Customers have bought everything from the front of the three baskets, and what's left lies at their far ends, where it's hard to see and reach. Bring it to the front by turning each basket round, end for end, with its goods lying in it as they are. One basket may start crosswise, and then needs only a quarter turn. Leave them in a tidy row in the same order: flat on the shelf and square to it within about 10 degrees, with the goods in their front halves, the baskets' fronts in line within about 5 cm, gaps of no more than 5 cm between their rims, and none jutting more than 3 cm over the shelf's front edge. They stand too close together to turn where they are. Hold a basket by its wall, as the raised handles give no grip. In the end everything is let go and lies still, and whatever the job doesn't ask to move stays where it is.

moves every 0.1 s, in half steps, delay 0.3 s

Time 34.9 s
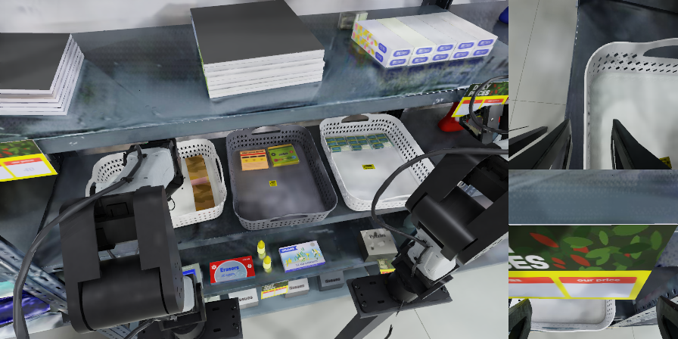C549 R611591364486553583598499517098 L426642337435576497472480594035

hold
hold
L492528487492504497500
L483552474486506496500
L474572472484506496500
L470576480487508494500
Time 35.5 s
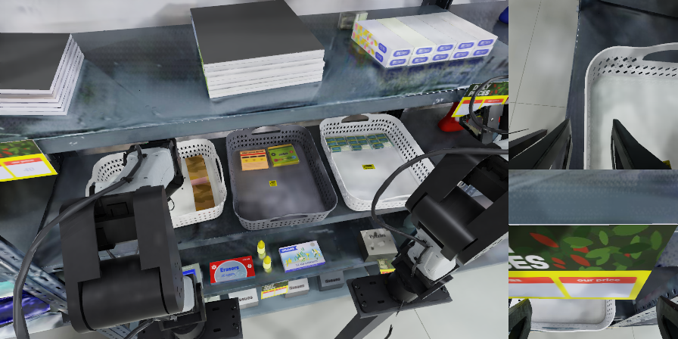C549 R611591364486553583598499517098 L425642336434575496471480594035

L469560494493506495495
L474546500497506495495
L488532502497506495495
L503524496495508493495
L509520495495508493495
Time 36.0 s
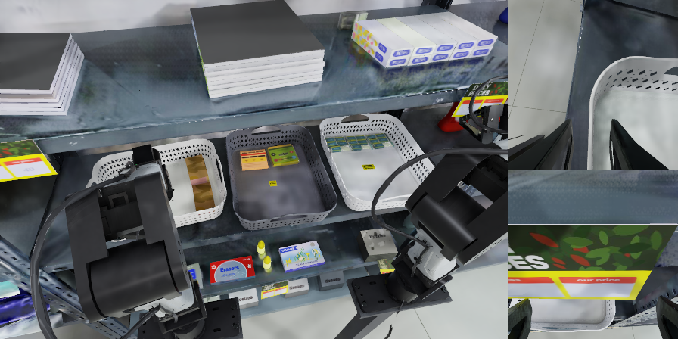C549 R611591364486553583598499517098 L417652335433574494469479593031

L511518495495506493495
L511516495497506494495
L508516497497506494495
L508514497497506495495
L504508499498504498495
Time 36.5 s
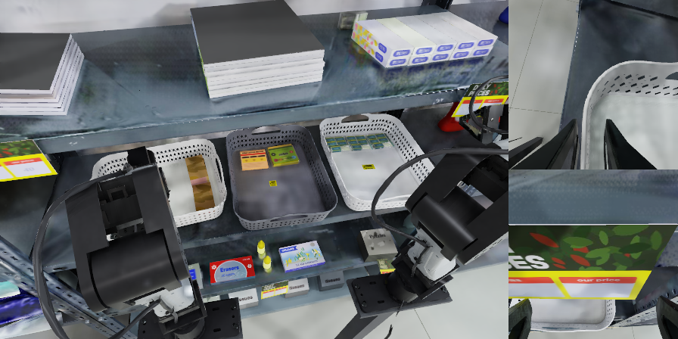C549 R611591364486553583598499517098 L416654335433574494470480593023

L502504498500502498495
L502502502500500498495
L500500502502500500495
L500498502502500500495
L500498500500500500495
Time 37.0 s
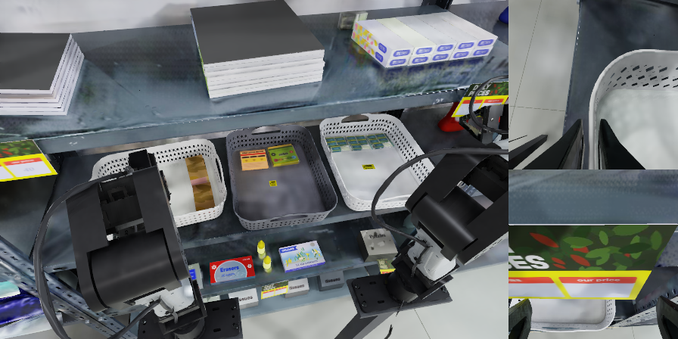C549 R611591364486553583598499517098 L417656334435576495472482594014

L500498500500498500495
L500498500500498500495
L500498500500498500495
hold
hold
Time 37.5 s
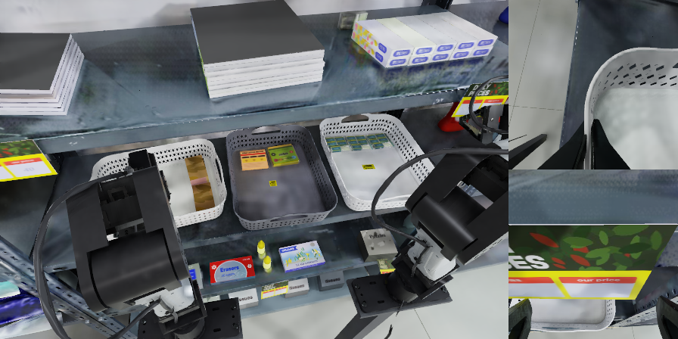C549 R611591364486553583598499517098 L417656335435576495472482594004

L500498502502498500508
L498498502
L498502498501508496500
L499506494497516492500
L496508485496528487500
L495508481494536483500
L489508480496546481500
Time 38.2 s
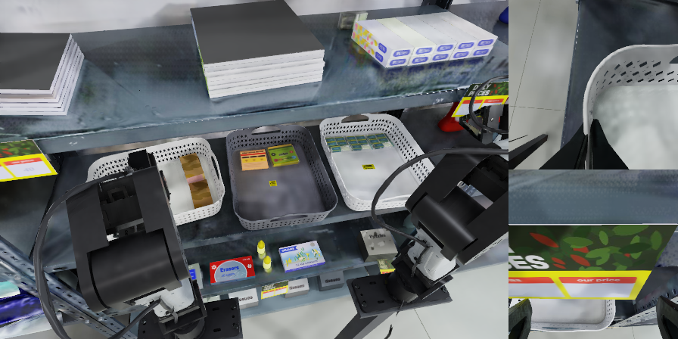C549 R611591364486553583598499517098 L417656334436576496472482594003

L482506485496554481500
L475502491498560486500
L470498500500566488500
L459488517501566496500
L449476531504568503500
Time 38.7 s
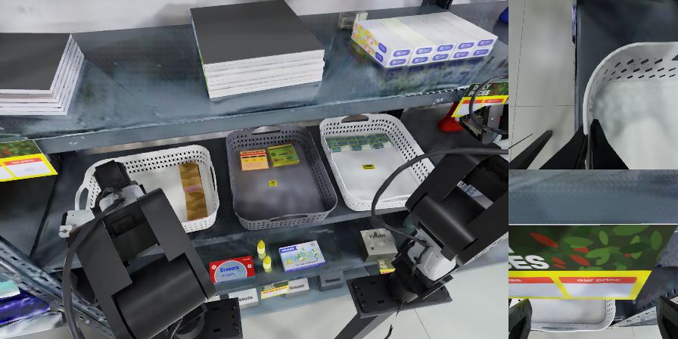C549 R611591364486553583598499517098 L410656328442582506485482597003

L459474537503558506500
L452474540505554511500
L450476540506548515500
L453476534504540513500
L457478533504536517500
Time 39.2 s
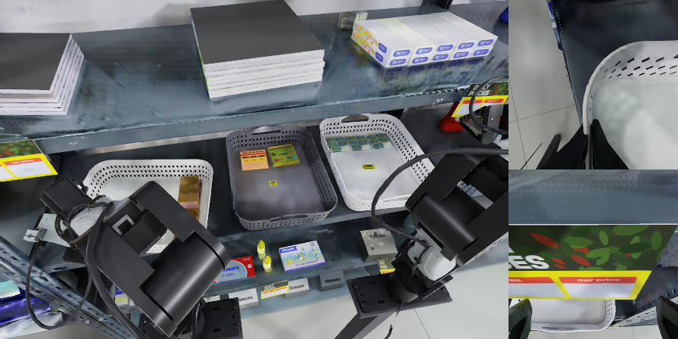C549 R611591364486553583598499517098 L401655327448583520509482598003

L459478533505532519500
L461478531505528519500
L466480526504524517500
L471482520502522514500
L473486519502520514500
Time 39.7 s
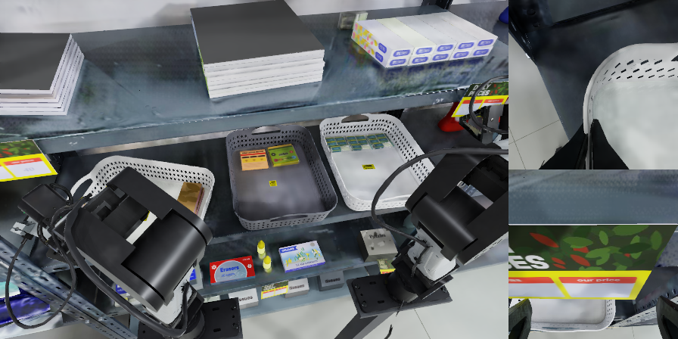C549 R611591364486553583598499517098 L394655330448580530523480595003

L475490519502520514500
L477496517502520514500
L480498515502520512500
L486500512501516510500
L495500509501514508500
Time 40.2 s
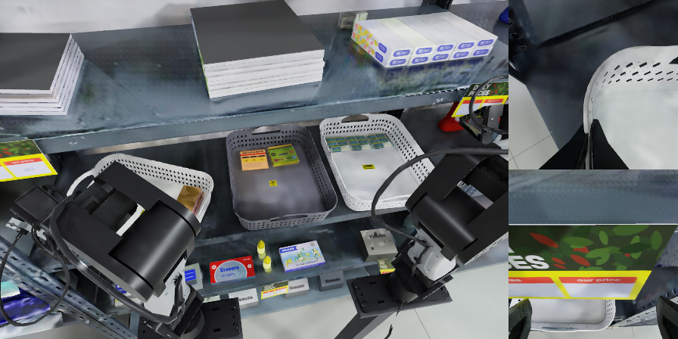C549 R611591364486553583598499517098 L390655333446576536532479592003

L497500506499512506500
L499500504499510504500
L499500504499510504500
L499500504499510504500
L499500504499508504500
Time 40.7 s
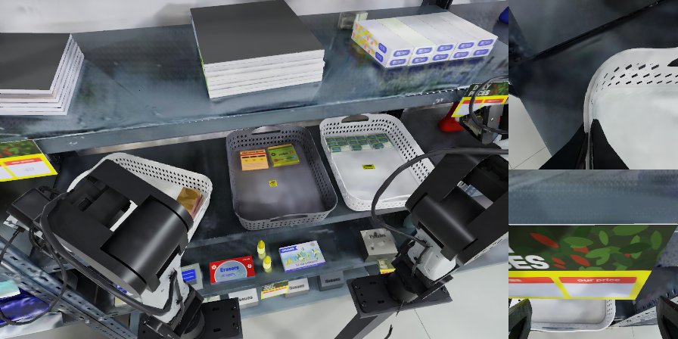C549 R611591364486553583598499517098 L389655333446574539536479591003

L502500502499506504500
hold
hold
hold
hold
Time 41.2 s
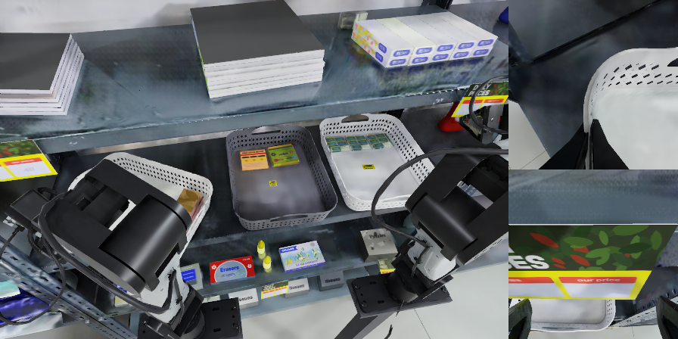C549 R611591364486553583598499517098 L388655334445573541539479590003

hold
hold
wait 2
L502502500498500500531
L502502500498500500531
L498498500500498500516
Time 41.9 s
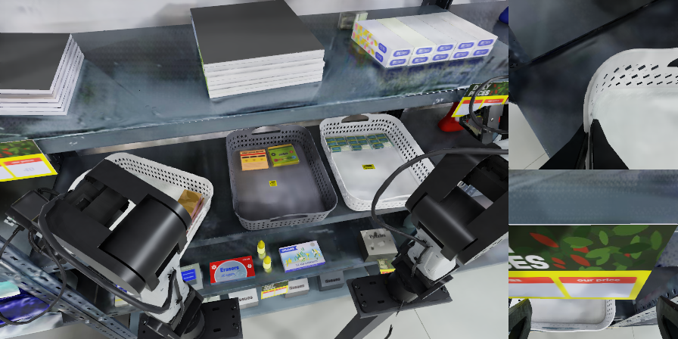C549 R611591364486553583598499517098 L388655334445573541540480589003

L498496502
L498496502
L498496502
L519488496504506503500
L542482492507516505500
L562450490510526517500
L568424491512534530500
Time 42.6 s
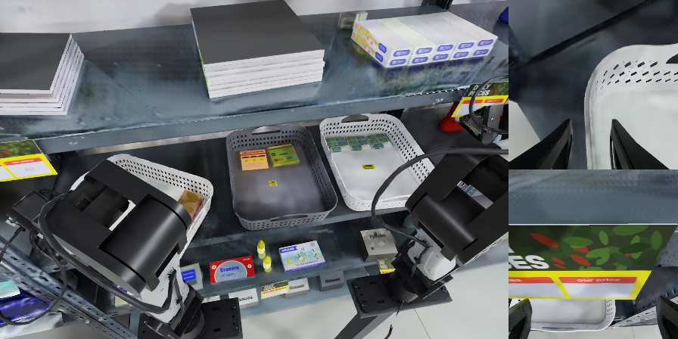C549 R611591364486553583598499517098 L389655334446573541541480589033

L572424508510538532500
L574440522506540527500
L561470524502534516500
L566486535500536512500
L575494542497538508500
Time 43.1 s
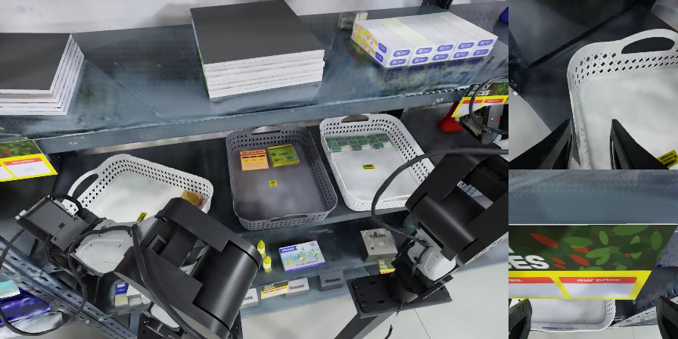C549 R611591364486553583598499517098 L402643331442561554557483580033

L571498540497534506500
L569494540497536508500
L575498541497536506500
L570502536497534506500
L572500534497534506500
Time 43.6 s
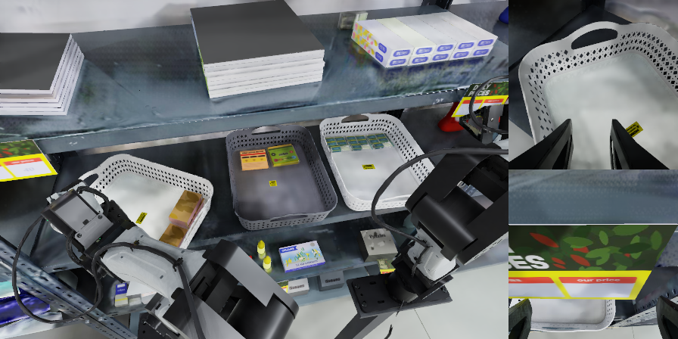C549 R611591364486553583598499517098 L413640337451558565573487567033

L576502533495536505500
L567502529495532505500
L565498527497532508500
L569494528495534507500
L562492523497530508500
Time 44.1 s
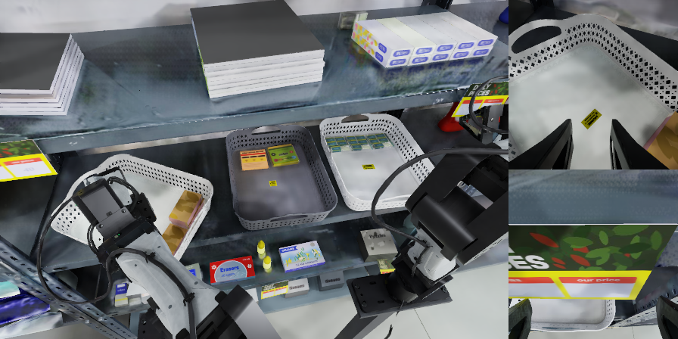C549 R611591364486553583598499517098 L430638345467557575589491545033

L561486524499530510500
L567476527500534512500
L558476522500528512500
L558476522498530514500
L563474525500534516500
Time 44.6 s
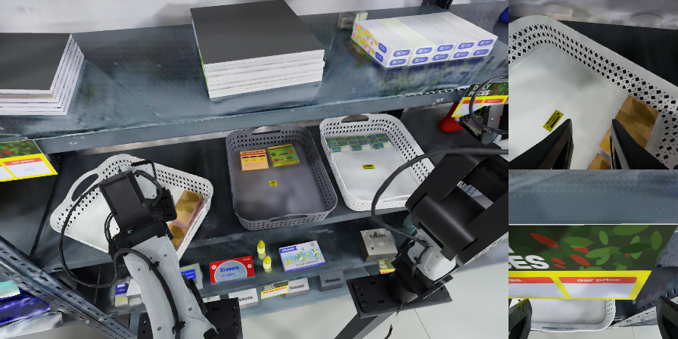C549 R611591364486553583598499517098 L445639350485559579597495523033

L550474521500526514500
L546488516494526513500
L545498512490524515500
L541500514490524515500
L531502510487520518500
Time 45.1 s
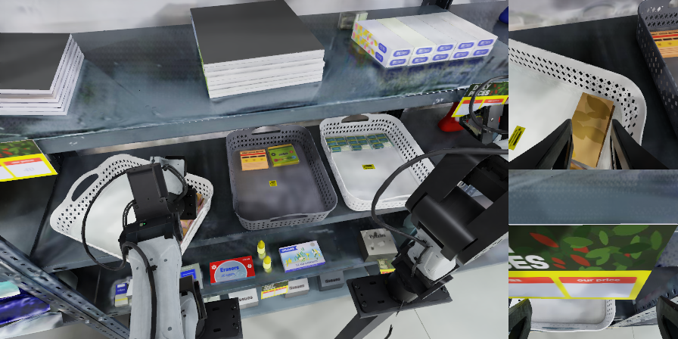C549 R611591364486553583598499517098 L458638353499561580600500501033

L523500511485516520500
L521498511485516520500
L509492511492510517500
L505490511490508517500
L505488511485508518500
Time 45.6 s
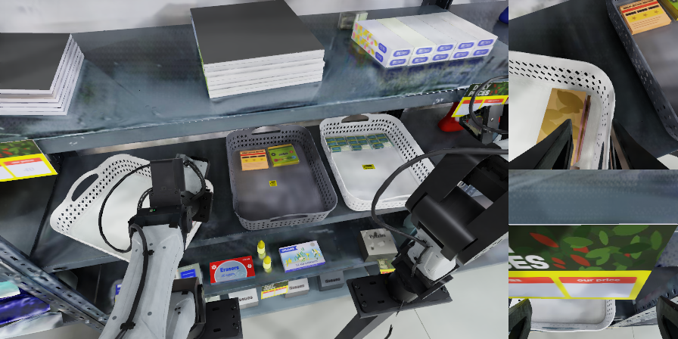C549 R611591364486553583598499517098 L466643352506570571599507485033

L508490513483510520500
L508488513479512523500
L506486513474514525500
L504484515474514525500
L502486512477512523500
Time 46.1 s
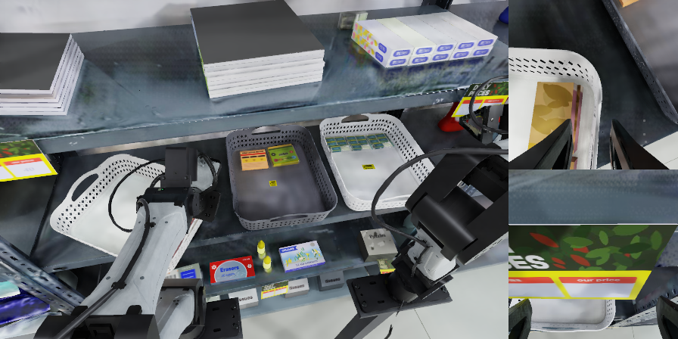C549 R611591364486553583598499517098 L469646351504582557596513475033

L498486514488508516500
L496484516498504512500
L496484516503502506500
L500486512
L500486512
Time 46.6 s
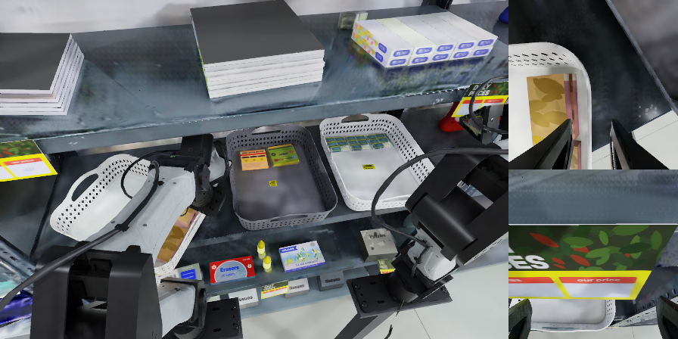C549 R611591364486553583598499517098 L470646351498591542592518466033

L500486512
L501488510
L501494506
hold
hold
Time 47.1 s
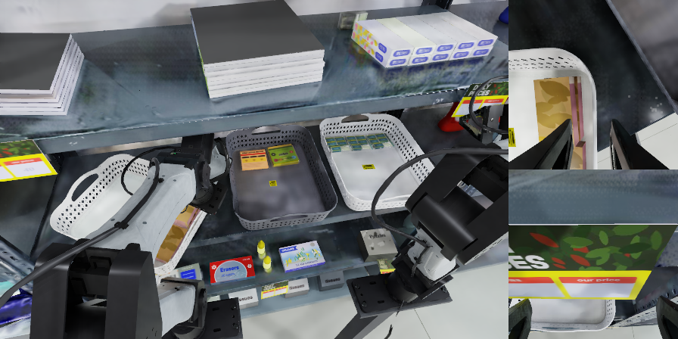C549 R611591364486553583598499517098 L470645352497590543592520465033

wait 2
L499526494496500501500
L498554486492502501500
L495572489494502501500
L492586487492502501500
L490568497496500499495
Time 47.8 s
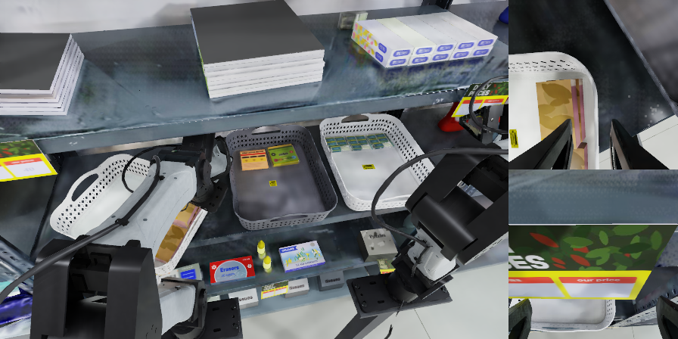C549 R611591364486553583598499517098 L470645354496590544591521465033

L490550501498498500495
L490532497498498498495
L493526489494498497495
L494524485494498497495
L496522485494498497495
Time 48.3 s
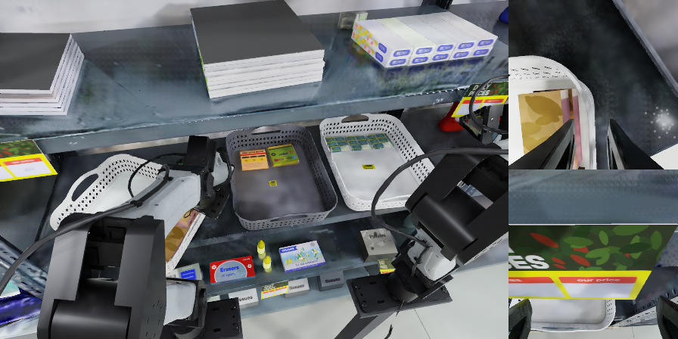C549 R611591364486553583598499517098 L469654356496589545591523464028

L494520485496498497495
L496520485496498497495
L498518488496498497495
L501508494498500498495
L503504496498500498495
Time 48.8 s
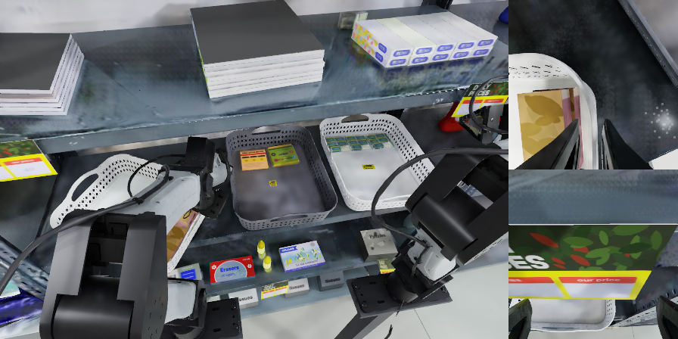C549 R611591364486553583598499517098 L468655355495590544591522464020

L502502498500500498495
L502502498500500500495
L500500500500500500495
L500498500500500500495
L500498500500500500495
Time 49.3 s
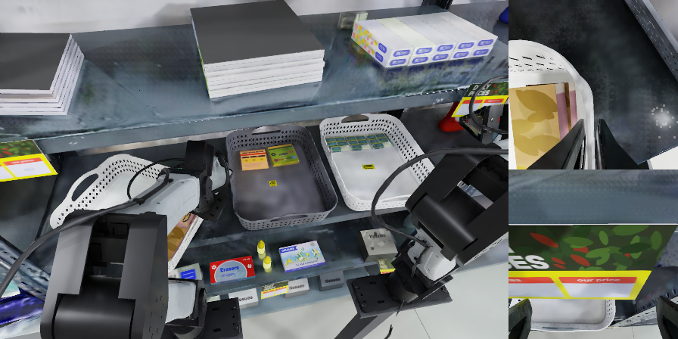C549 R611591364486553583598499517098 L468657354496590543591521464011

L500498500500500500495
hold
hold
hold
L500496498497508504508
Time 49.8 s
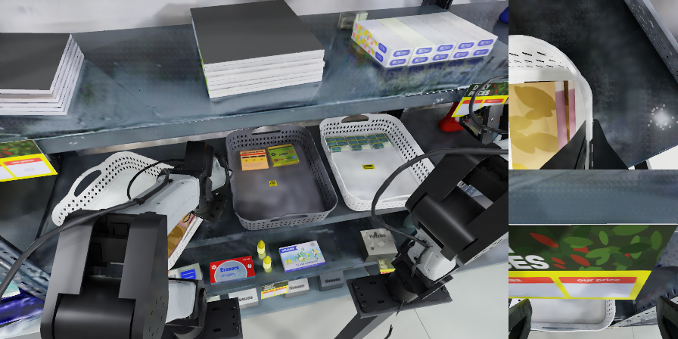C549 R611591364486553583598499517098 L468657354496590543591520464003

L499492496497518506500
L495484493495528509500
L491476493492538513500
L482478485490544517500
L474482480487548518500
L469484478487552520500
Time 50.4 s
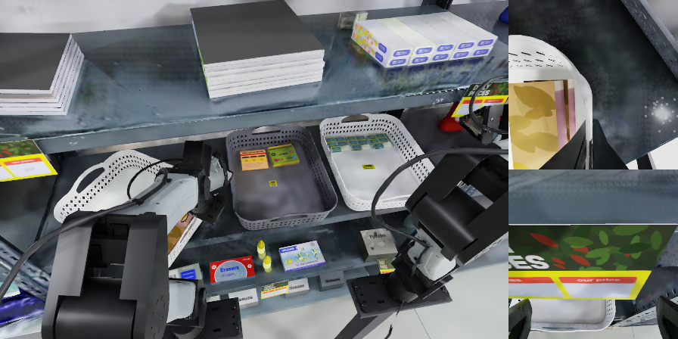C549 R611591364486553583598499517098 L468657352498592538587520456003

L465484475487552522500
L459484474489554525500
L453486473488552527500
L449488475488552529500
L445488474486552530500
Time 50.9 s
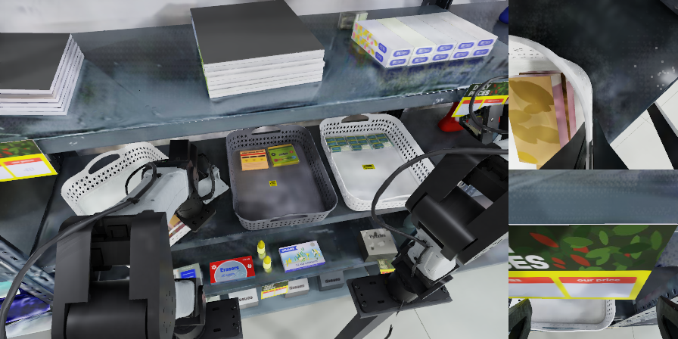C549 R611591364486553583598499517098 L461657344498597526570520432003

L439490474486550532500
L435492473486546532500
L448492481490534527500
L450494481491528525500
L452494481491524523500
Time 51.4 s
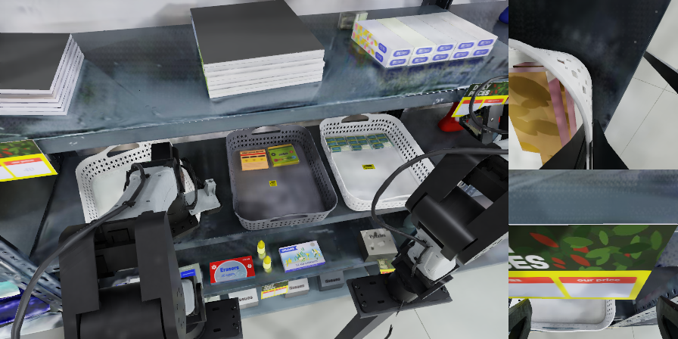C549 R611591364486553583598499517098 L454656339494598520549520415003

L452496479491522523500
L460498482493518521500
L464498483493516519500
L468498484494514517500
L470498486494514515500
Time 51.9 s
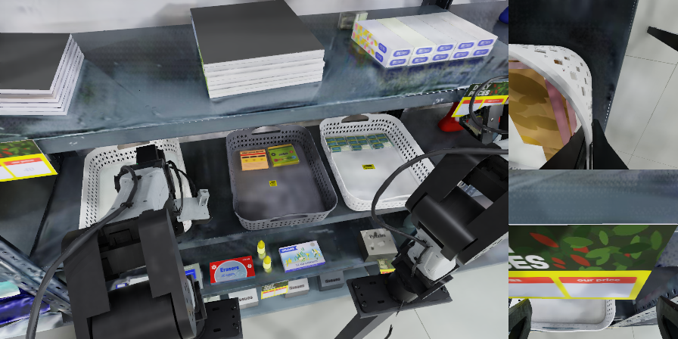C549 R611591364486553583598499517098 L446656336487598517532520408003

L469498488494514515500
L471498488496514516500
L475498491496512514500
L483498492496508512500
L487498492497506510500
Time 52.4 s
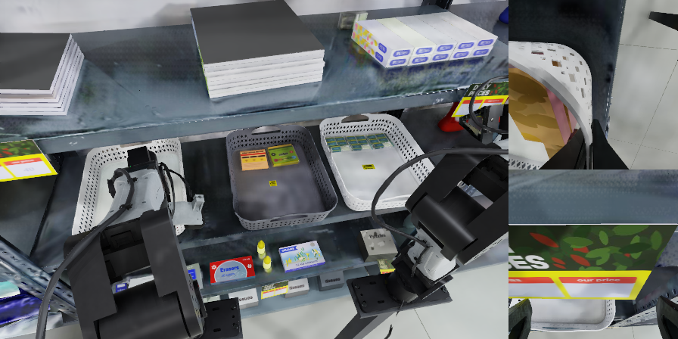C549 R611591364486553583598499517098 L442656335483597516525520405003

L489498494497504510500
L489498494497504508500
L489498494497504508500
L491498495497504508500
L493498495
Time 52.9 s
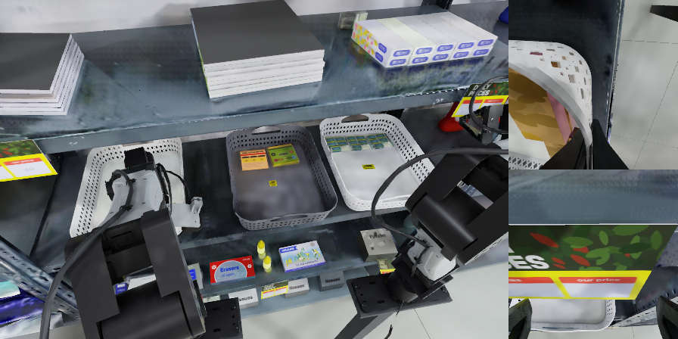C549 R611591364486553583598499517098 L441656334482597516523520405003

L497498495
hold
hold
hold
hold
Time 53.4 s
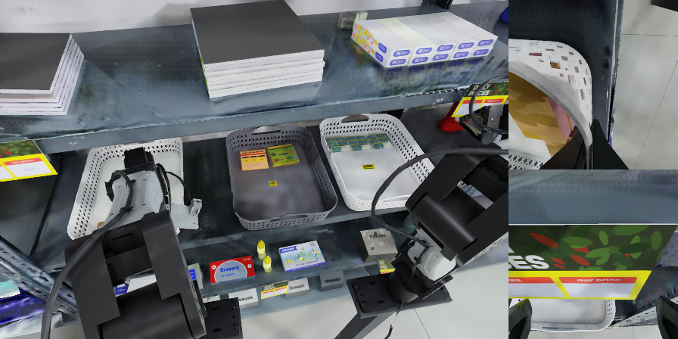C549 R611591364486553583598499517098 L440656334479596516520520404003

hold
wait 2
L502500502502498498531
L502500502502498498531
L504502503503498496516
L504502501
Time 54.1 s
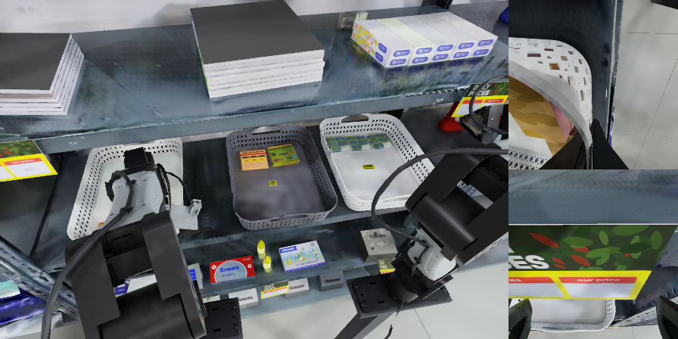C549 R611591364486553583598499517098 L439656333478596515520519404018

L504502501
L504502501
L499470504507490509500
L495438509511484522500
L517412510518482531500
L534396515523482537500
L552422519523486523500
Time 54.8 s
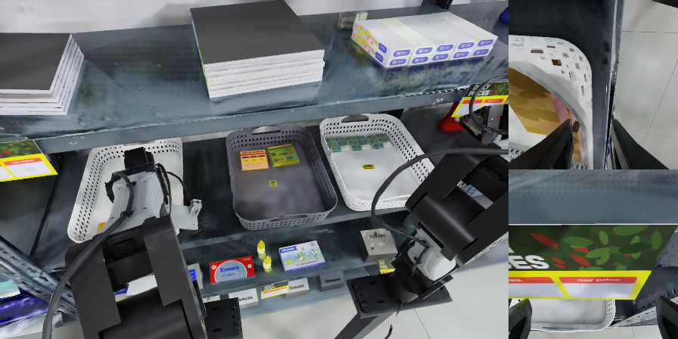C549 R611591364486553583598499517098 L441654332476596515520520404033

L558452522521486511500
L564476521516488498500
L548482519513488496500
L554484519511490491500
L566484521510496487500
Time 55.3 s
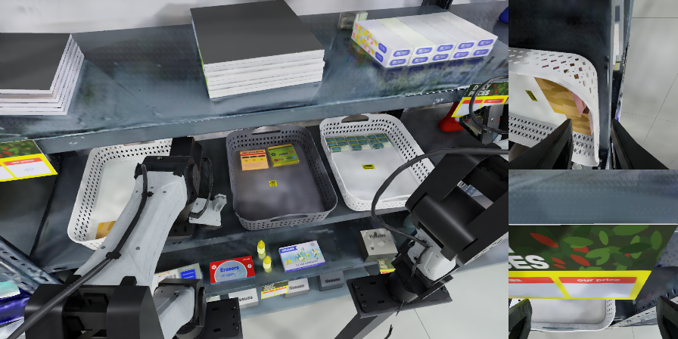C549 R611591364486553583598499517098 L454643333465591522514528405033

L582486523510500483500
L566488521510498483500
L572488518507498481500
L581488515505502478500
L597488515505504476500
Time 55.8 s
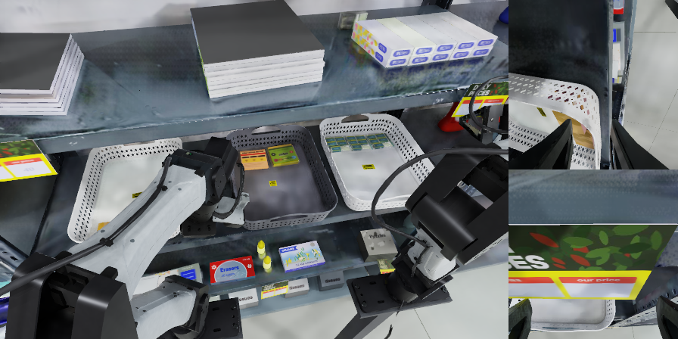C549 R611591364486553583598499517098 L465643334470592525513530406033

L573488514505500480500
L574488516505500478500
L586488520505502476500
L598488519504506474500
L577488514503504480500
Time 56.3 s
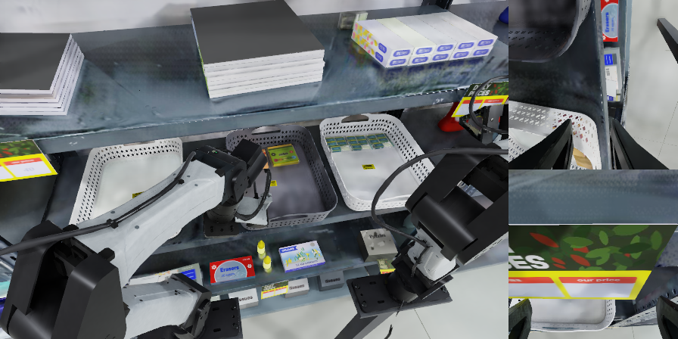C549 R611591364486553583598499517098 L479644335480594527511529405033

L567490513499500478500
L565492515497500477500
L566494517495500477500
L561494514495500479500
L555494512496500481500
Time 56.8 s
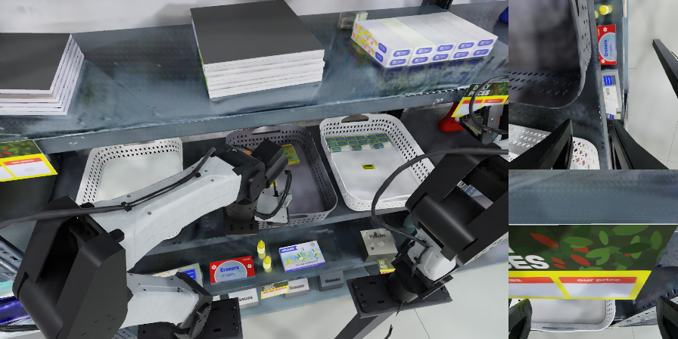C549 R611591364486553583598499517098 L490644336491596527509528405033

L547492512498500484500
L543490514498498484500
L540488518498498482500
L540488520499496480500
L540488520498496482500
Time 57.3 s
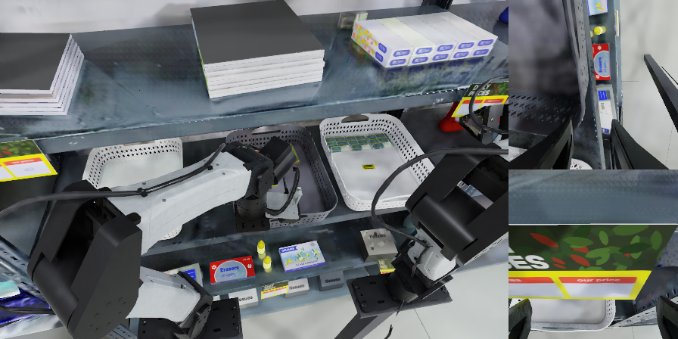C549 R611591364486553583598499517098 L497646337499597523511523403033

L534488519498496484500
L528488518500496486500
L522488517499496490500
L518488517501496492500
L516488516501496492500
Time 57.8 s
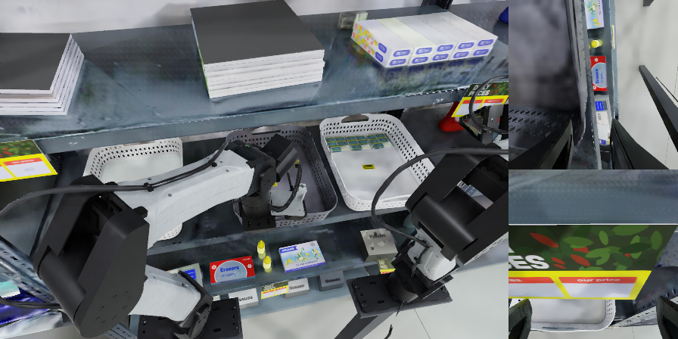C549 R611591364486553583598499517098 L501646337507597521512521403033

L516486516503496492500
L516486516503496494500
L512488514503496494500
L507494507
L504498503
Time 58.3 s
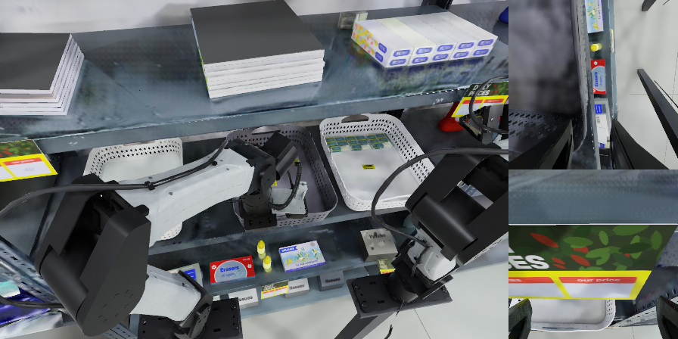C549 R611591364486553583598499517098 L502646338508597521513520403033

hold
hold
hold
hold
L494524497497502504500
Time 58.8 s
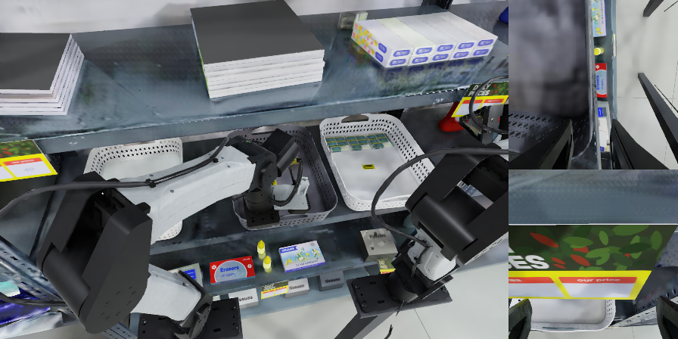C549 R611591364486553583598499517098 L504645339510597522516521403033

L491548495493504505500
L487568494493502505500
L481582489491504507500
L487566494493504505495
L492550499495504505495
L493534495495506505495
L488526486495506505495
